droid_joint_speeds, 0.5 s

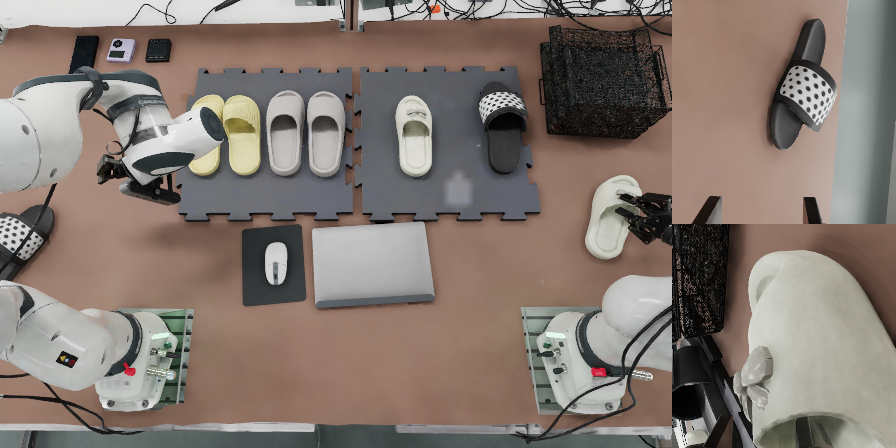R joints -24 13 -31 -158 86 114 -69, 327 -683 77, 72 47 -51, -52 -14 -85, 41. L joints -25 0 0 -146 48 103 117, 355 565 189, -9 84 -54, -7 53 84, 51. Camera -44 24 1036, 32 2 -95, 0 -100 -2

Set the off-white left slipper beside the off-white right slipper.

[0.01, -0.01, -0.01, -0.01, 0.01, 0.00, 0.00, 1.00, 0.11, 0.04, 0.11, 0.11, -0.18, -0.10, -0.05, 0.42]
